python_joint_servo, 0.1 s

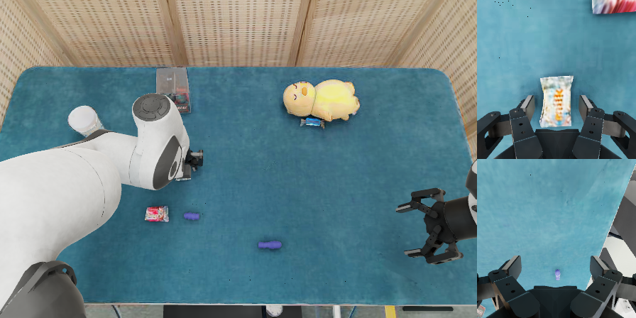R joints 6 0 -41 -140 25 117 -3, 364 -400 151, -6 50 -86, -100 1 8, 85. L joints -15 29 3 -122 -2 151 121, 558 125 23, 0 1 -100, -4 100 1, 56. Camera 255 -50 858, 36 2 -93, 1 -100 -2
right.servo_j([0.113, -0.005, -0.707, -2.448, 0.438, 2.039, -0.061])
right.gripper.move(0.085)
left.servo_j([-0.267, 0.499, 0.044, -2.130, -0.030, 2.629, 2.110])
left.gripper.move(0.056)

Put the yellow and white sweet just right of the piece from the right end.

left.servo_j([-0.258, 0.506, 0.035, -2.130, -0.036, 2.636, 2.117])
left.gripper.move(0.016)
